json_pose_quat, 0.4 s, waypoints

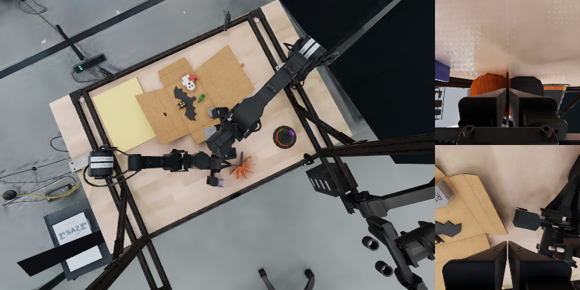R -115 -35 146, 9 33 -94, -96 27 0, 0. L -232 -29 32, -45 -76 -47, 86 -51 -1, 3. Camera -201 4 871, 8 -3 -100, -43 -90 -1
{"right": {"position": [-0.115, -0.035, 0.146], "rotation": [0.139, -0.593, 0.786, 0.106], "gripper": 0.000}, "left": {"position": [-0.232, -0.029, 0.032], "rotation": [0.251, 0.743, 0.429, -0.448], "gripper": 0.003}}

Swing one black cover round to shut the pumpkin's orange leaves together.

{"right": {"position": [-0.195, -0.049, 0.106], "rotation": [0.226, -0.503, 0.826, 0.120]}, "left": {"position": [-0.232, -0.030, 0.032], "gripper": 0.000}}
